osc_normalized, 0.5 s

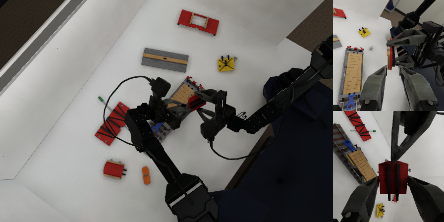R 241 -18 266, 87 1 -49, 44 -44 78, 61. L 262 35 286, -48 -68 -55, -83 15 54, 26. Camera 177 251 1280, 13 -17 -98, -80 -60 0

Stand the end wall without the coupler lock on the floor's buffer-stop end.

[0.000, 0.000, 0.000, 0.000, 0.000, 0.000, 0.44, -0.039, -0.055, -0.047, 0.000, 0.000, 0.000, 0.28]
